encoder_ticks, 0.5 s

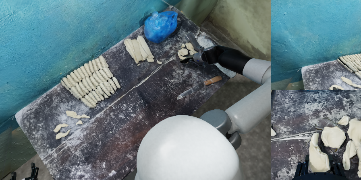R joints 35 103 -68 -95 104 25 -4, 369 -579 47, 51 -10 -85, -21 -98 -1, 45. L joints 14 25 -53 -121 -17 47 -57, 395 432 249, 93 -25 -28, -26 -97 0, 69. Camera 133 59 1021, 27 -24 -93, -66 -75 0
2447,3223,1276,968,3231,2332,1999,45,2205,2335,1447,676,1851,2583,1396,69

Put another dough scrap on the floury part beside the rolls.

2455,3241,1287,955,3237,2347,1998,43,2205,2335,1447,676,1851,2583,1396,69
